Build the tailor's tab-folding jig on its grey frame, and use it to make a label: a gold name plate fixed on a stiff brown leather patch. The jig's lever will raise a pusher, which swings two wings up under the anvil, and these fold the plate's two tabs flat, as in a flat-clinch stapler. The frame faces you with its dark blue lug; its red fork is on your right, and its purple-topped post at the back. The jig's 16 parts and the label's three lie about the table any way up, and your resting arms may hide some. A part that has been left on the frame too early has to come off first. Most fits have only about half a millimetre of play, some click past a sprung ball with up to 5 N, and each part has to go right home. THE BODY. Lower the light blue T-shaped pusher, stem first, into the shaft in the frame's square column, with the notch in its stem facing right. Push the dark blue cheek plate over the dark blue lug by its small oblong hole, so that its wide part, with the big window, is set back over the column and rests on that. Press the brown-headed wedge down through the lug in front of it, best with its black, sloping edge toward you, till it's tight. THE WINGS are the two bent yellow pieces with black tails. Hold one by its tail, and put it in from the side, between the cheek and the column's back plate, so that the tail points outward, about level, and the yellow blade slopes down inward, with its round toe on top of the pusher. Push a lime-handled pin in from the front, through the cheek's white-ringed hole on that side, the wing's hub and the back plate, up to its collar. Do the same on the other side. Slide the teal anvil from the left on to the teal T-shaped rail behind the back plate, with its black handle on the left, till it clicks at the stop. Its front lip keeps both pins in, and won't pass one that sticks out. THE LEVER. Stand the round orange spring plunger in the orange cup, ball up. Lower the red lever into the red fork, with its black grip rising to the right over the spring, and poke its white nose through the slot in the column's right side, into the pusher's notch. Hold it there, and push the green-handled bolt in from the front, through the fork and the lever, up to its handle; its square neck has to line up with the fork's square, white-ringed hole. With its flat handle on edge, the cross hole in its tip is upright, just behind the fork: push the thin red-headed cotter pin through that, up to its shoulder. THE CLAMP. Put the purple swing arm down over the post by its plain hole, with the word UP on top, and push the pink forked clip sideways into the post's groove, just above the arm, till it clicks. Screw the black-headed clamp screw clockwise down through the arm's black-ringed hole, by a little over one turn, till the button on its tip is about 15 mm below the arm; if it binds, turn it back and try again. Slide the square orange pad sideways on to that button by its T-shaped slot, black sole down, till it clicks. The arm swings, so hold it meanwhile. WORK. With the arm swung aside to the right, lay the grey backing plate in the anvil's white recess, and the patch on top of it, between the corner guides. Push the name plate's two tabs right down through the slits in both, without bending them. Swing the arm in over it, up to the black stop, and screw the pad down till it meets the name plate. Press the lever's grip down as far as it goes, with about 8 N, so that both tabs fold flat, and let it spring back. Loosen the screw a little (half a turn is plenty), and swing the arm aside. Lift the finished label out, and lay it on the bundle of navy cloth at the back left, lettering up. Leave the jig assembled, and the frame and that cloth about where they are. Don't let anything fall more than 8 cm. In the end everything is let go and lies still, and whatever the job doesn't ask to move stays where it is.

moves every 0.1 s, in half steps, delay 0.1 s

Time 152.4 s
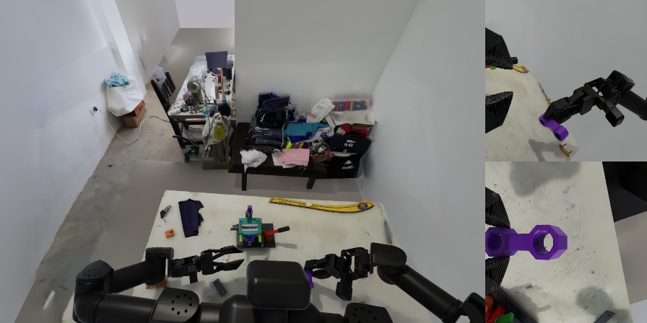C551 R569771324440580507428443539034e651688259 L507750332599501516511562423029e391700286

R383452541473502569490 L558494499528516497500
R379454531470500571490 L531498500515510500500
R379456525470498571490 L510498503506504500500e504510501
R383468518473498561490e450608576 Le498508491
R389480513475500553490e443614557 L498504499
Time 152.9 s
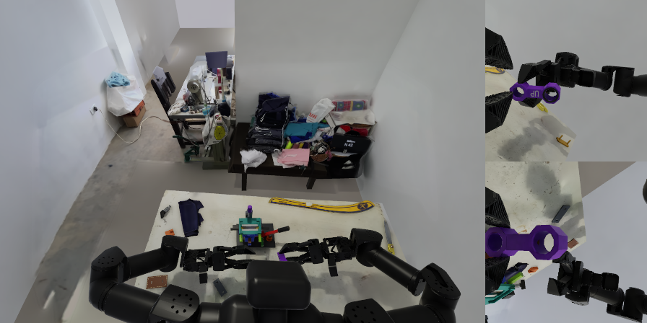C551 R538757334404528495474422557034e646704283 L517748331600498505505575434029e395705296

R413488507483504541490 L498504499
R434496505489502526490
R467494506497500512490
R487496501
hold
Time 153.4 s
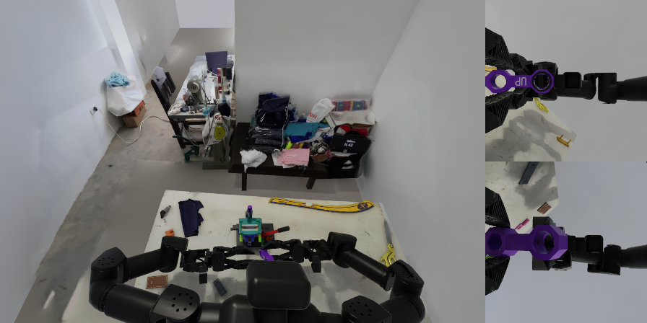C551 R522754336400503495495425566034e637721291 L517749331600498505504575434029e395705296

hold
hold
L519500499
L538500498
L547494494
L544494498
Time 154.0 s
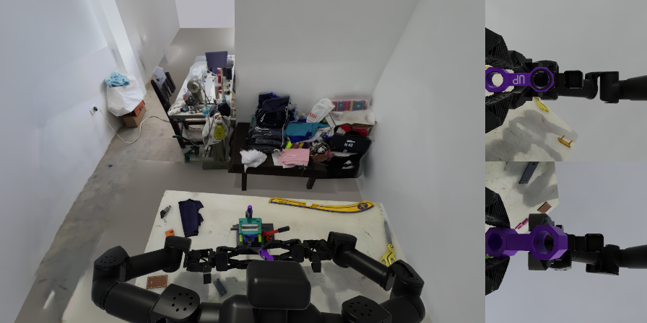C551 R522754336400503495495424565034e637721291 L521750331600499505504575435029e396706297

L532496498
L519498497
L509498498499500502471
L504496499500500500471
L500496500500500500480
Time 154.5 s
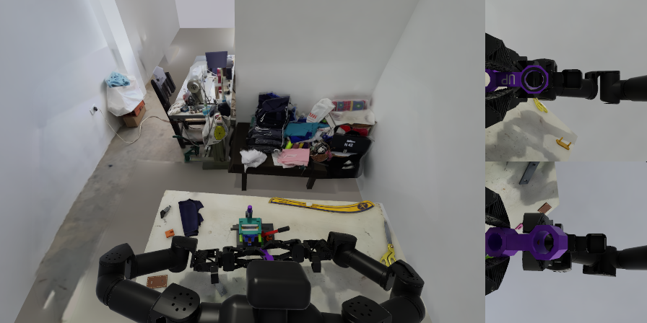C551 R522754336400503495494424565034e637721291 L527749331600499505504575434019e398708300

L501498498500500500483
L501498498500500500483
L501498498500500500483
L502498501
L502500501
L501500498
hold
R501500502500502500514
R501500502500502500511
R500500500498500501509
R501504496
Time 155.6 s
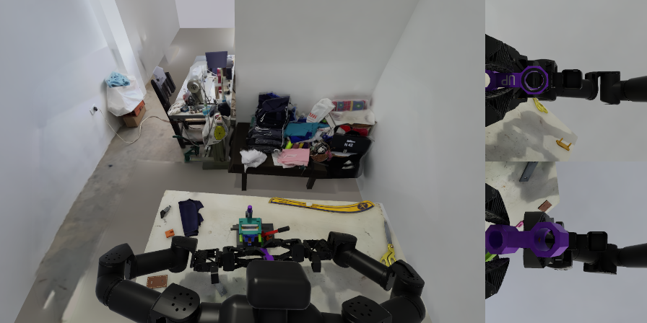C551 R522753337400502496496424565042e637720291 L527749331600499505504575434018e397708300

R516506496
R530504498
R555504505497502497500
R573502505494506498500
R583502514472520496500 L507480521491498516490
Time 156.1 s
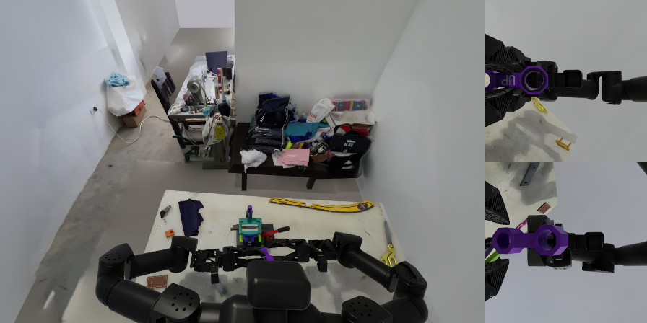C551 R530753336400502496496426567043e639718288 L527749331600499505504575434018e397707300

R583504521450534495500 L514460539485494533490
R579506515442536492500 L514432564481492538490
R572504516442536492500 L512428576474492541490
R570498517443536495500 L503426596471492544490
R569494521443538495500 L496428605471494546490
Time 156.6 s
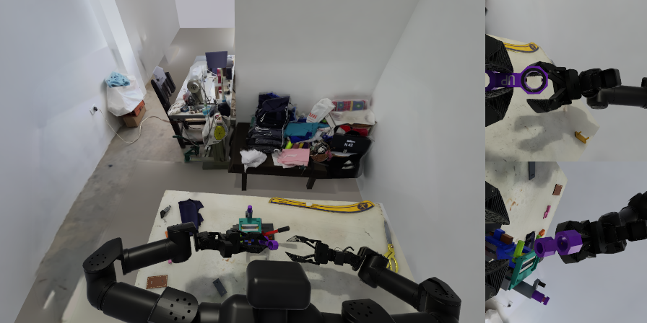C551 R549753343403511524518463591043e649704273 L529741345594535506486555417018e396697300

R565494522452534495500 L490424613476492549490
R559490518460528495500 L487424617477490554490e578438610
R551492518470520496500 L487428602482490559490e602426613
R543490516480514499500 L488432588486490560490
R525494509490506499500 L483458568490488559490
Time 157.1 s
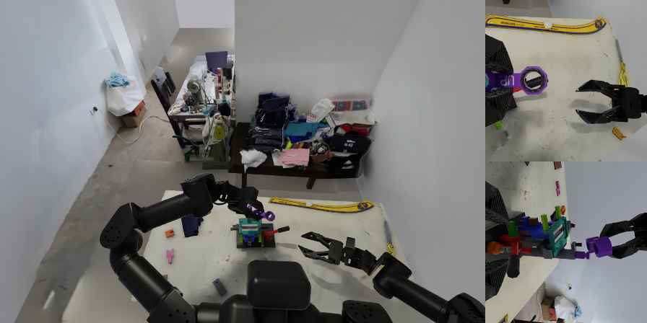C551 R564753349413527541542498591043e652689259 L524729369563578497473518405018e413682324

R508496502 L478486558494482559490
L477518537493484548490
L481532526492486535490
L484534514495490517490e533504515
L494528507498496506490e508518508
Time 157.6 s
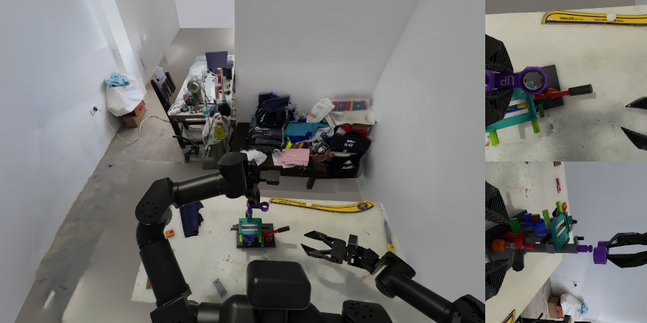C551 R566752350413529541543500590043e652688258 L518730379526596495480501402018e437666336

L500516500
L500504500
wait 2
L499502502
L501504502
L499508502
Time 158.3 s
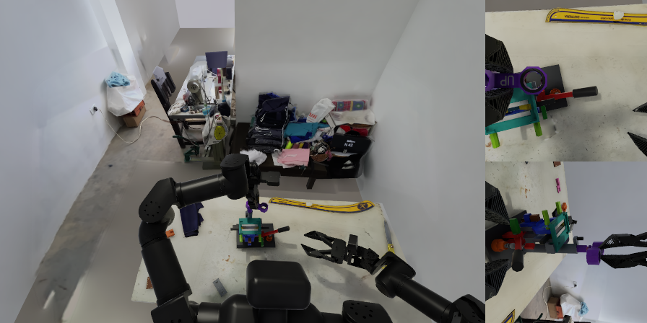C551 R566752350413528541543500590043e652688258 L518733380524597495481499402018e438668337

L499512502
L499514502
L500514500
L498510499
L498510501
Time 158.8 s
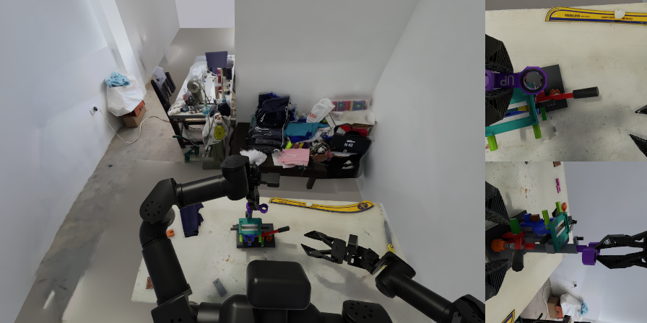C551 R566752350413528541543500590044e652688258 L518735380525597495481499402018e438669337

L498512501
L500516500
L500516500
L498510501
L498510501
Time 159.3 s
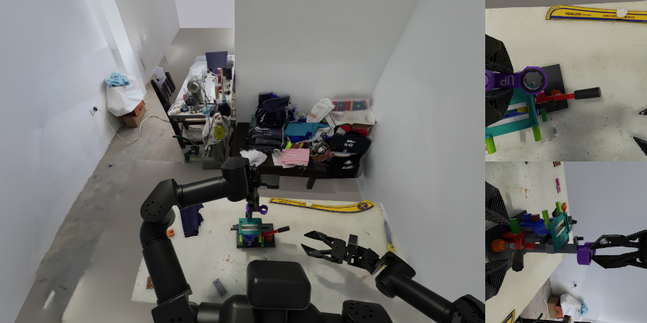C551 R566752350413528541543500590044e652688258 L518738380525597495481499402018e438670337

L498512499
L498516499
L498514499
L498510501
L499510502
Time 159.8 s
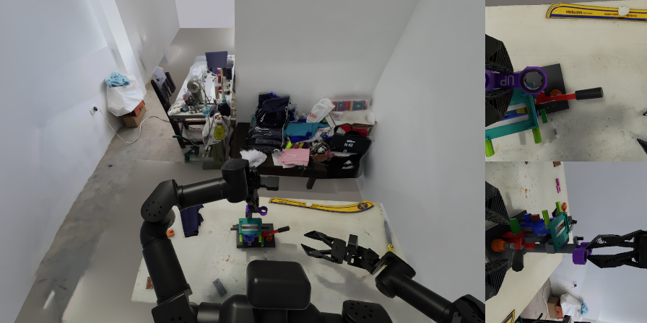C551 R566752350413528541543500590044e652688258 L518741380525597495481499402018e438672338

L499514502
L498516499
L498514499
L498510499
L499506502
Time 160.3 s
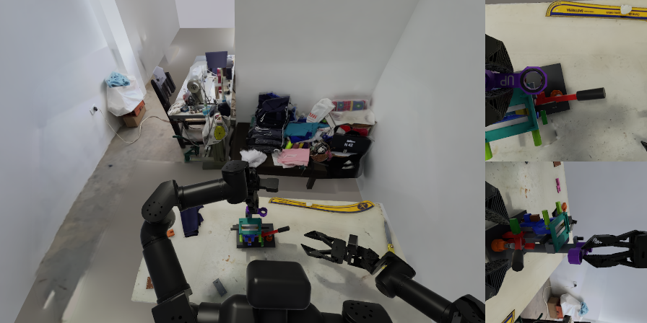C551 R566752350413528541543500590044e652688258 L518744380525597495481499402018e438673338

L499506502
L498506499
L498506499
L498506499
L498506499
L498506499
L498506499
L500502500500500500514
L500500500500500500511
L498500499500500500508
hold
L495482503
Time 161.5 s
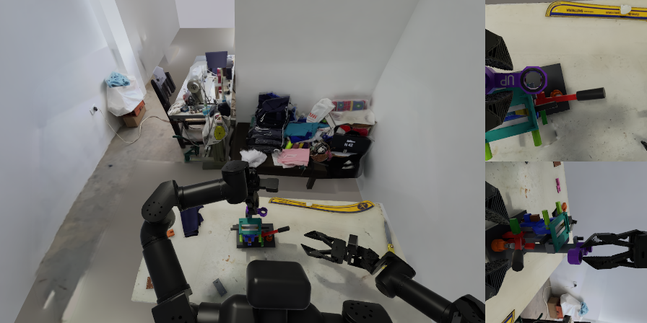C551 R566752350413528541543500590044e652688258 L518744380525597495481499402027e437673338

L491466504
L468444502504490493500
L447432498506482487500
L415462477509468475500
L394502456509456467500
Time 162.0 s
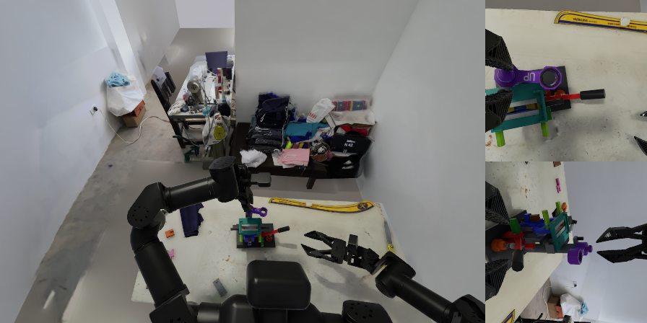C551 R566752350413528541543500590044e652688258 L510734379532595500491503400027e427672331

L383538441505450468500e353598385
L390550441504448470500e374586362
L393562437502444476500
L390566441501440482500
L390568439499438487500
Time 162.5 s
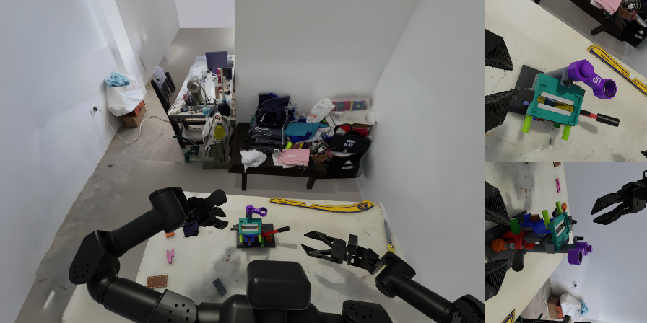C551 R566752350413528541543500590044e652688258 L483743366550583526540505408027e395688298

L389572436496434491500
L392574431495434495500
L395576430494434498500
L397576428492434500500e523446380
L400574427490432499500e528448404
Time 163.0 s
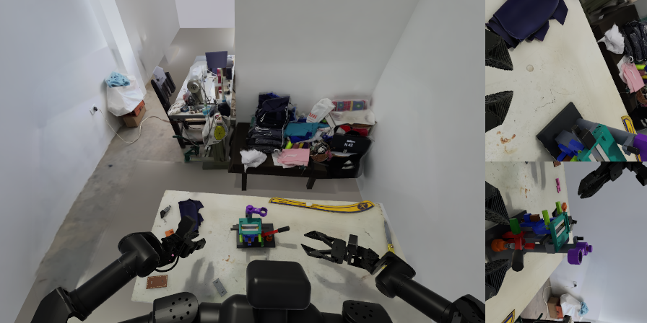C551 R566752350413528541543500590044e652688258 L455760352530579553585502448027e390681257

L396578424487434501500
L398574426485436500500
L402566440485442500500
L410558450486448496500
L427544465488462497500
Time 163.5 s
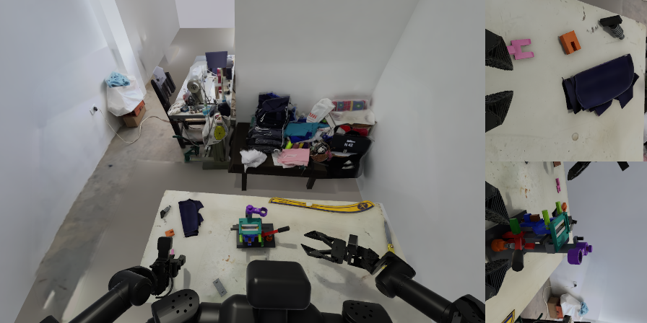C551 R566752350413528541543500590044e652688258 L429776337499584554600500502027e395674241

L445534475490472499500e501492504
L473518486496484499500e498492508
L494510490
L499504496
hold
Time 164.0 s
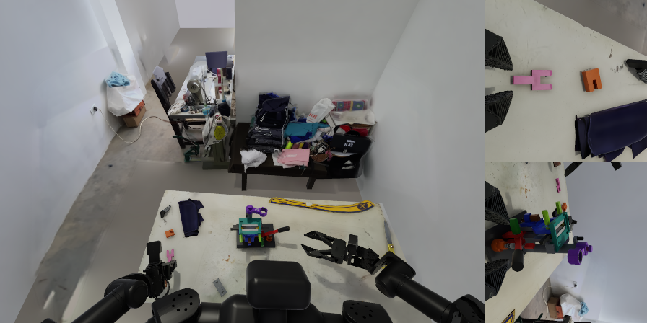C551 R566752350413528541543500590044e652688258 L420782333491586549598499519027e395674241

hold
L498520508
L495538517
L494546521
L494544521
L496530515
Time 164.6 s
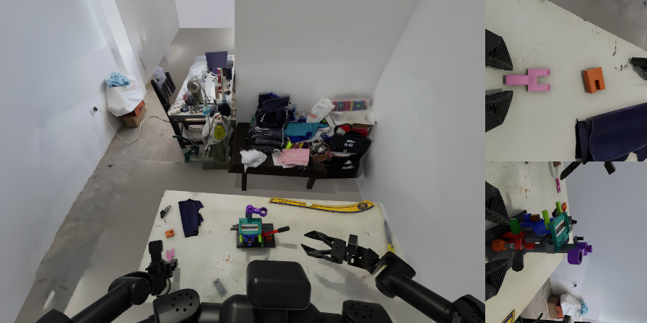C551 R566752350413528541543500590044e652688258 L419789337491587549598499519027e392677247

L497518512
L497508510
L498506506
L497502503502500501473
L498500501502500501473
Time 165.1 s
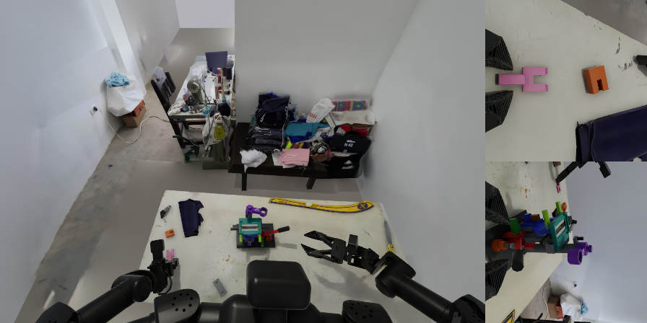C551 R566752350413528541543500590044e652688258 L419793339491587549598499519023e391680251

L498500501500500500482
L499500502500500500487
L499500502500500500487
L499500502500500500487
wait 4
L508472508502508499490
L518444517507516496490
L551428547519542491490
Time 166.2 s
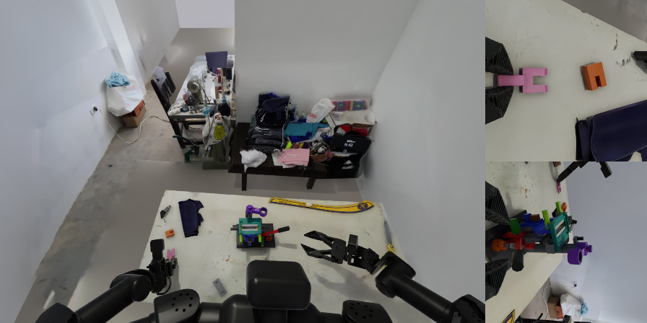C551 R566752350413528541543500590044e652688258 L420790340494586550599498515013e391680250

L583430568524564488490
L593430569522572489490
L596428566521572493490
L600424560519574497490e487504556
L605422558517576498490e486512575
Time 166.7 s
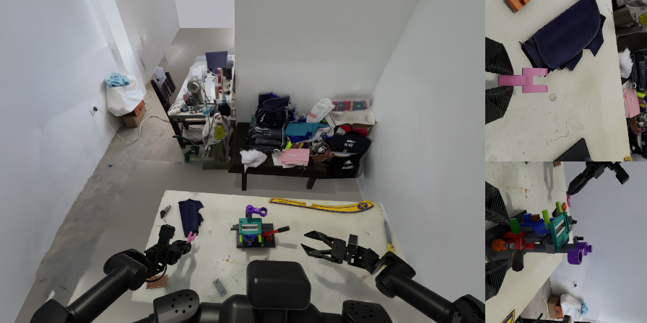C551 R566752350413528541543500590044e652688258 L444772354537575555588490454013e391679253

L603422549511578505490
L601418548509578511490
L601406555508574515490
L601402555505572520490
L600404565504562522490
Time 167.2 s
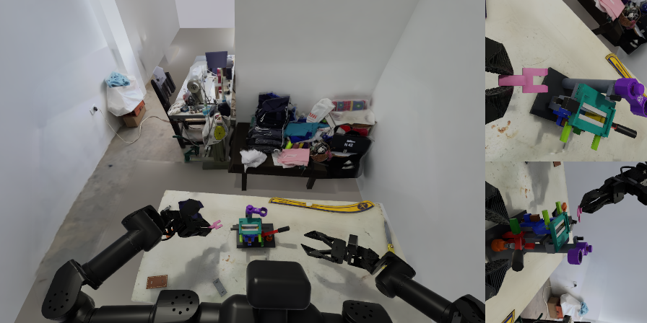C551 R566752350413528541543500590044e652688258 L469753364559578521537497407013e390687281

L598410573502550523490
L586438565499534518490
L571464559498522514490e580500611
L544492535500510508490e552506562
L536504512
